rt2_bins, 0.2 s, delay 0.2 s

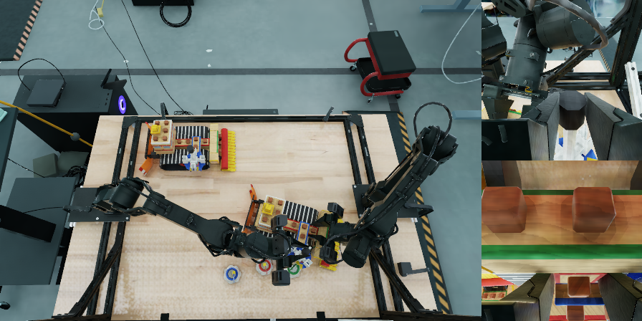R -108 -217 80, 21 68 -70, -95 30 1, 31. L -191 -160 209, -4 -96 -27, -100 4 1, 20. Camera -304 19 1016, 43 -1 -90, -1 -100 0

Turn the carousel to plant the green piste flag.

0 128 128 128 128 128 128 255 127 128 128 128 128 151 255
